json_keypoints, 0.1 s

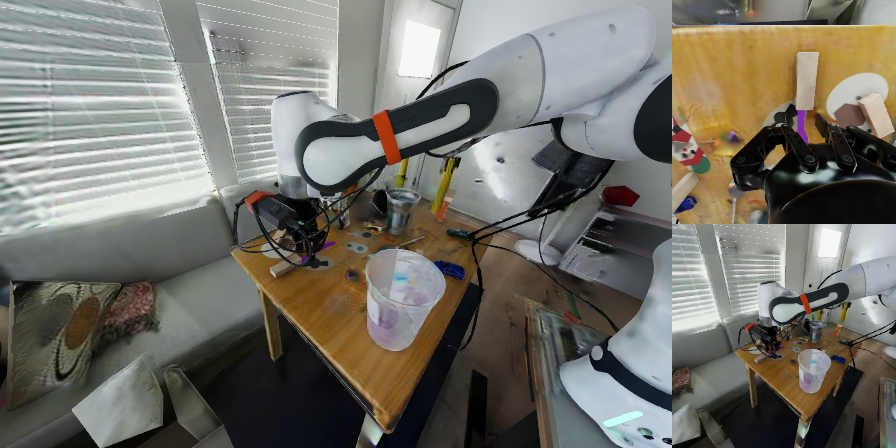R 686 202 20, 0 2 -100, 98 -20 0, 44. Camera 392 505 371, 47 -70 -54, -83 -56 1
{"arm": {"points": [685.5, 199.6, 140.1, 654.5, 208.3, 20.1, 717.6, 195.3, 20.1]}}

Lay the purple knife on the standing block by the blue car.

{"arm": {"points": [683.3, 196.0, 132.4, 651.3, 202.2, 12.5, 714.3, 189.8, 12.3]}}
